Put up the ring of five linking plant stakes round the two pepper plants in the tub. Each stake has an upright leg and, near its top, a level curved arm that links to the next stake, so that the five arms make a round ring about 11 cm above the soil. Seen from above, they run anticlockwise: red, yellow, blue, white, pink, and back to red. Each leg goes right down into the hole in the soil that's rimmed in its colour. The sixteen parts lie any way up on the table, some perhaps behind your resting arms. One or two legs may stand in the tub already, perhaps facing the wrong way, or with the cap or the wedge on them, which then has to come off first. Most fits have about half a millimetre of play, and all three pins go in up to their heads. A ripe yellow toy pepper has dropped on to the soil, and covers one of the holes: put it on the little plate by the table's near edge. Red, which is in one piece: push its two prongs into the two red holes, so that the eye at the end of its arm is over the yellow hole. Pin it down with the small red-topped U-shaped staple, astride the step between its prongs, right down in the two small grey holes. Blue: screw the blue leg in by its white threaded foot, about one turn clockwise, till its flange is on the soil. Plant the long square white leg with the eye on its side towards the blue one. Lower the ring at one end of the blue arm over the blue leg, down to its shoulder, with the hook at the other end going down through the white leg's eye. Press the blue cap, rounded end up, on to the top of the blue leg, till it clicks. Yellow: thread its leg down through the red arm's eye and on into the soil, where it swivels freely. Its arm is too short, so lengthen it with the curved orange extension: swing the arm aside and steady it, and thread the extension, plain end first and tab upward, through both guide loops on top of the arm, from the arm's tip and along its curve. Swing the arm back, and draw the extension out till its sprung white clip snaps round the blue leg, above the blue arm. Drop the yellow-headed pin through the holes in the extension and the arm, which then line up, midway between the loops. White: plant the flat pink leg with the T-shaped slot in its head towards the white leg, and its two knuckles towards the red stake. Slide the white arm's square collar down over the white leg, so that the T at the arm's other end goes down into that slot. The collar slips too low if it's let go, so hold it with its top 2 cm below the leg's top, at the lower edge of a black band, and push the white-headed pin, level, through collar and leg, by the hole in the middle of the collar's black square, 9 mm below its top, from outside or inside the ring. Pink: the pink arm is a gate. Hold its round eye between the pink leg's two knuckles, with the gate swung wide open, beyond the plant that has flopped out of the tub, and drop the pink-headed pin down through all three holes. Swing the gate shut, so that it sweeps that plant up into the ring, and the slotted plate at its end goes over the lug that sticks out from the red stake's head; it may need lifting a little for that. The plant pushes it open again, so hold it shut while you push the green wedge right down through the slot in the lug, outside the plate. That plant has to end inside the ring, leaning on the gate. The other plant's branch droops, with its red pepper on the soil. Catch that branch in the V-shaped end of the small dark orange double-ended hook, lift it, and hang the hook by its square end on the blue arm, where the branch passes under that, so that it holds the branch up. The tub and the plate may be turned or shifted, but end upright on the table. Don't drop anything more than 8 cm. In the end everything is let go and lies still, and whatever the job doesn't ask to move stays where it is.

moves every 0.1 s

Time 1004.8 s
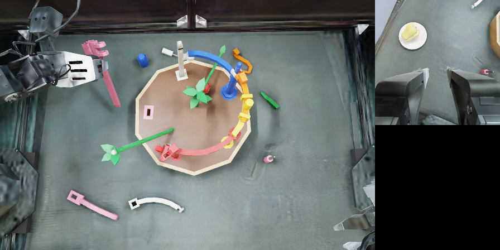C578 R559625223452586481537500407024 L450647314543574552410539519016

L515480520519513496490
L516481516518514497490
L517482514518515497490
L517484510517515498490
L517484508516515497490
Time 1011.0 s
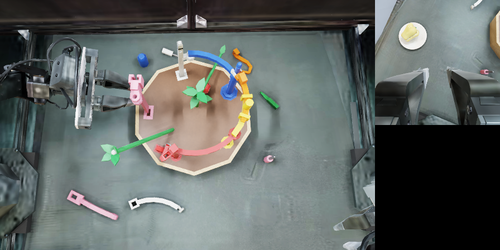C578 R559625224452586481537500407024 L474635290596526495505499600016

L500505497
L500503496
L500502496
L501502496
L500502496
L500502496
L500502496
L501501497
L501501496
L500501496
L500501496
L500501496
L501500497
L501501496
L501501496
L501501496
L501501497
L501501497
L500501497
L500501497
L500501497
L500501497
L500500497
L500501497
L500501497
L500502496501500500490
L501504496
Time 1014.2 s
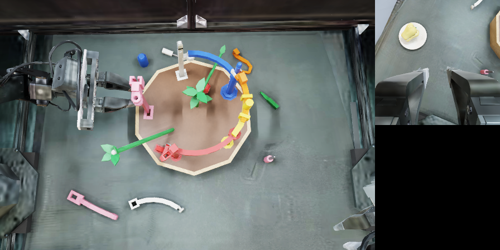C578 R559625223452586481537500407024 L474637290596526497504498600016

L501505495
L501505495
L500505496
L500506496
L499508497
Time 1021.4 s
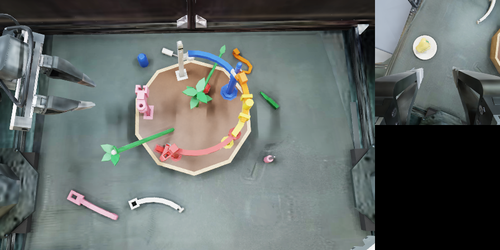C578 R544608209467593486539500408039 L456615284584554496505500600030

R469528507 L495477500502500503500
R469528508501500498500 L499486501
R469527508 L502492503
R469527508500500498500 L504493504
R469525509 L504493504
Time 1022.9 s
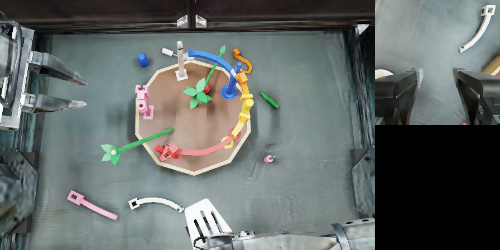C578 R501644220478597490540500408039 L455612283583556495506499600030

R464511515500500501500 L503495504
R464509516501501501500 L504494504
R465509517501500500500 L503497502
R465507518 L503497502
R464506520500500501500 L503497502
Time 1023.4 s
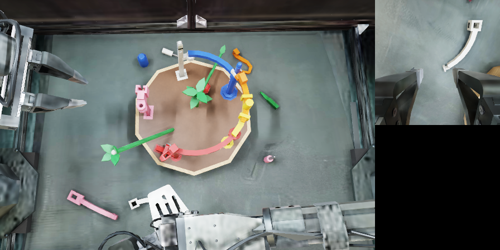C578 R486654226482598492540500408039 L455611284583556496506499600030

R464505519500501501500 L503497502
R464505520501501501500 L502497503
R467505517501500501500 L502497503
R471501516 L502498502
R476497512500500502500 L502499501
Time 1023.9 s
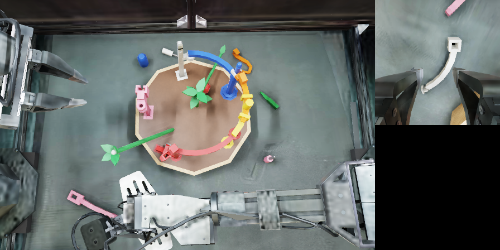C578 R473663233485599493540500408039 L455611284583556496506498600030

R480494510 L502499502
R483492509 L502498502
R486491506500500503500 L502498501
R488489506500500503500 L502498502
R489488506500500503500 L502499501
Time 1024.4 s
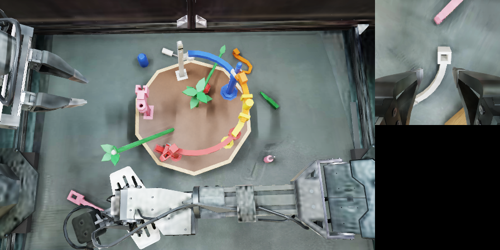C578 R468668235487599493540499408039 L455611284583556496506499600030

R490487506500500504500 L502498501
R490487506500500504500 L502499501
R490487506500501504500 L502498501
R491485504500500504500 L502497501
R492483504500500504500 L502498501
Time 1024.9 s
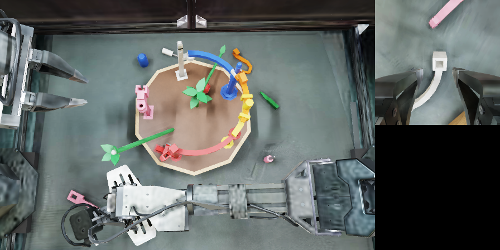C578 R466670236487599493540499408039 L455611284583556496506498600030

R494481503500500504500 L502498501
R495481503500500504500 L502498501
R495480503500501504500 L502498501
R495480503500501504500 L502498501
R495480503500500504500
R495480503500500504500
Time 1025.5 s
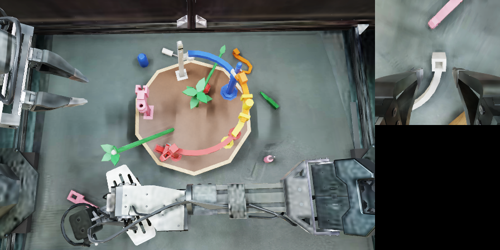C578 R466670236487599493540499408039 L456611284583555496506499600030

R495480503500500504500
R495480503500501504500
R496481503500500503500
R495480503500501504500
R495480503500501504500
R495481503500500504500
R495481503500500504500
R495481503500500504500
R495481503500501504500
R495481503500501504500
R495481503500501504500
R495481503500500504500
R495481503500500504500
R495481503500501504500
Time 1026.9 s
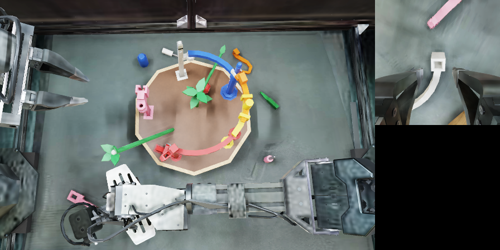C578 R466670236487599493540499408039 L456610284583555496505499600030

R495481502500500504500
R495481502500500504500
R496482501500500504500
R495481502500500504500
R496480502500500504500
R496481501500500503500
R497482502500500503500
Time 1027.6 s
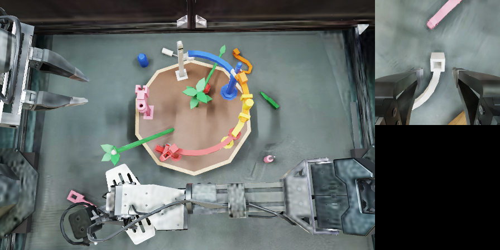C578 R466670236486599493540499408039 L456610284583555496505499600030

R496481501500500503500
R496483502500500503500
R496483501500500503500
R497484502500500503500
R497485502500500503500
R496484502500500503500
R496486501500501504500
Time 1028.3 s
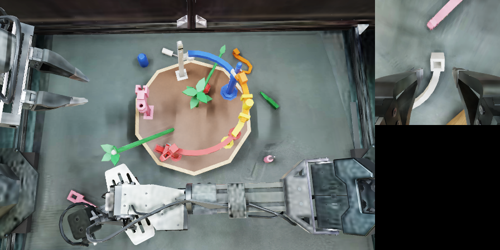C578 R465669236486599493540500408039 L456610284583555496505499600030

R495488501500501504500
R495491501500500504500
R496492501
R497494500
R497497500
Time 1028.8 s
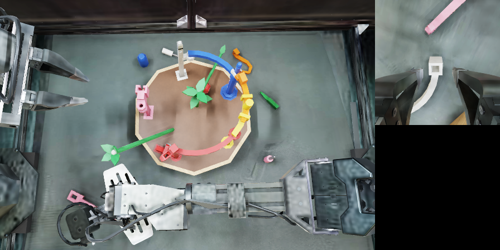C578 R464670236484598493540501408039 L456610284583555496505499600030

R496497500500500503500
R494496499499500504500
R495495499499500503500
R497497499
R498496500
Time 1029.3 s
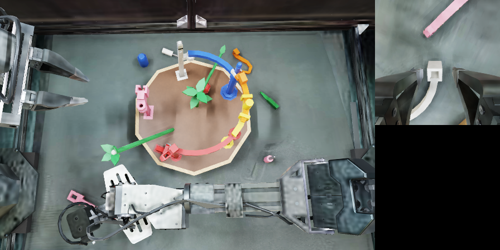C578 R463673236483598493540501408039 L456610284583555496505499600030

R497492499
R497488500500500503500
R496488499500500503500
R497488500
R498488499
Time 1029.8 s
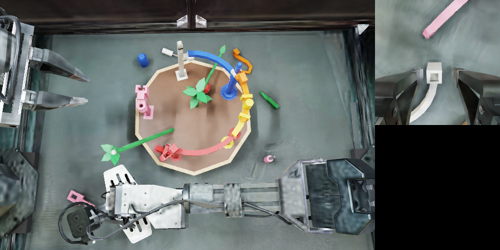C578 R462673236482598493540501408039 L456610284583555496505499600030

R499487499
R498487499
R498488499
R498486499
R498487499
R498488499
R498488499
R498487499
R498488499
R498487499
R498487499
R498487499
R498488499
R498488499
R498488499
R499488499
R498488499
R499489499
R498488499
R499491499
R499492498
R499494498
R501497497
R501494497
R500491498
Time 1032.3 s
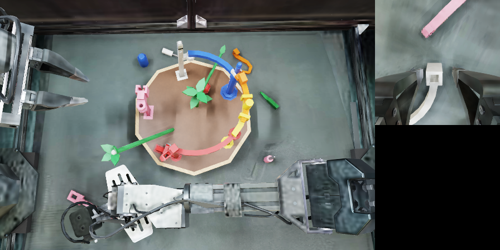C578 R463676236482598493540501408039 L456610284583555496505499600030

R500489498
R499488498
R498487498
R498487498
R499490498
